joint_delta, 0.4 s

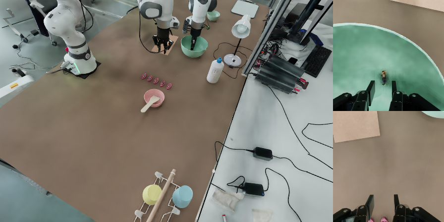R joints 11 8 23 -134 -6 141 -52, 428 -242 134, 0 -1 -100, 100 2 0, 37. L joints -26 60 -28 -67 30 116 108, 551 28 46, -2 8 -100, -29 96 8, 31. Camera 861 -1142 883, -21 53 -82, 89 45 6

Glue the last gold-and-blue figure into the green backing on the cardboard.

R500505500505498499502499 L484516507528503466493469
